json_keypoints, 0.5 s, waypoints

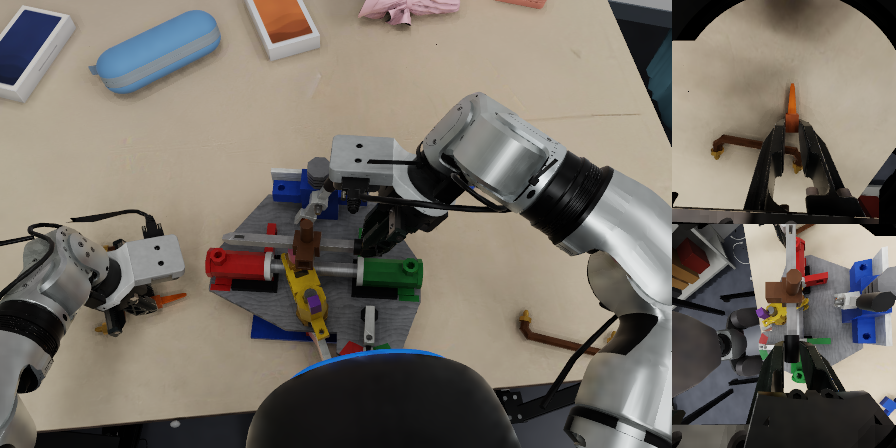R 282 -39 176, -13 52 -84, 95 -19 -26, 17. L 305 231 20, 6 -23 -97, -97 -24 -1, 14. Camera 37 23 696, 46 -5 -89, -11 -99 0
{"right": {"points": [297.4, -101.5, 277.8, 264.8, -35.6, 181.1, 299.7, -42.6, 171.6]}, "left": {"points": [297.3, 257.9, 136.4, 288.5, 226.7, 19.7, 321.0, 234.8, 19.9]}}

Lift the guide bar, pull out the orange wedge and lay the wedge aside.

{"right": {"points": [297.4, -101.3, 278.0, 272.8, -37.0, 179.2, 291.7, -40.8, 174.0]}, "left": {"points": [296.3, 258.1, 130.8, 293.1, 229.4, 13.9, 312.6, 234.1, 14.0]}}
